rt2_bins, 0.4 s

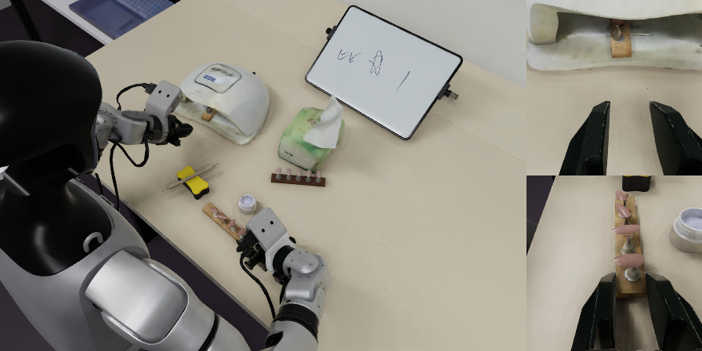R 232 -68 11, 7 90 -43, 100 -8 0, 21. L 335 188 55, 76 8 -65, 10 -100 -1, 28. Camera -57 -358 739, 46 39 -80, 63 -77 -1

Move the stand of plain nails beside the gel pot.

0 128 128 128 128 128 128 222 128 128 128 128 128 128 169
